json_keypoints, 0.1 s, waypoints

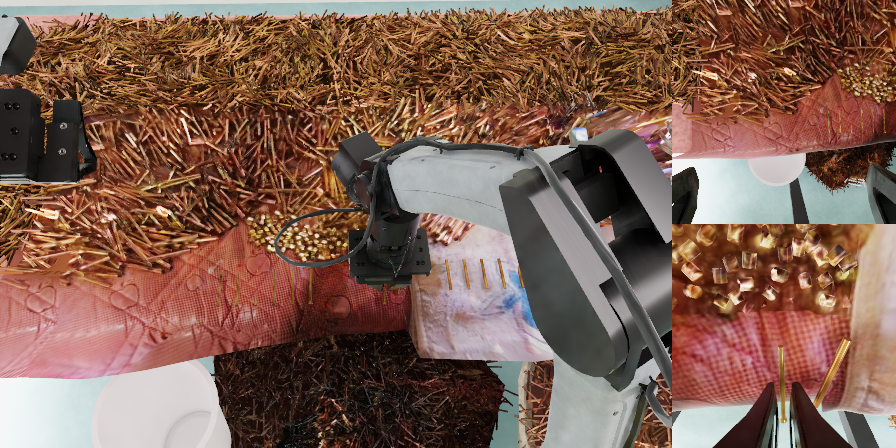R 293 -68 16, -1 0 -100, 1 -100 0, 11. L 274 277 313, 44 -1 -90, -1 -100 0, 98. Camera -30 6 671, 54 -1 -84, -2 -100 0
{"right": {"points": [294.8, -67.2, 135.8, 293.0, -52.2, 15.7, 293.1, -82.8, 15.8]}, "left": {"points": [220.8, 277.5, 420.9, 273.4, 217.4, 313.6, 274.5, 335.6, 313.0]}}

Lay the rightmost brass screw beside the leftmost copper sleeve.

{"right": {"points": [295.8, -66.6, 175.3, 294.0, -51.4, 55.2, 294.3, -82.0, 55.3]}, "left": {"points": [220.8, 277.5, 421.0, 273.4, 217.4, 313.6, 274.4, 335.6, 313.1]}}
